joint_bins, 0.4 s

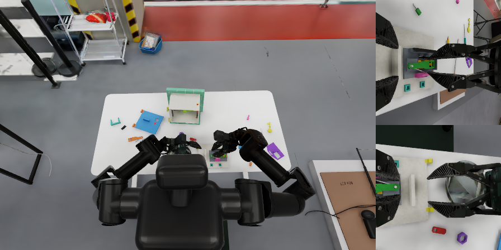R joints -14 -55 29 -123 2 38 69, 355 -164 80, 0 51 -86, 100 1 1, 24. L joints -22 31 -48 -103 10 25 -47, 361 -90 56, 1 -85 -52, -100 -2 1, 47. Camera -122 -30 1256, 49 1 -87, 1 -100 -1

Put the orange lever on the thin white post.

128 128 128 128 128 128 128 67 127 152 138 113 133 144 120 109
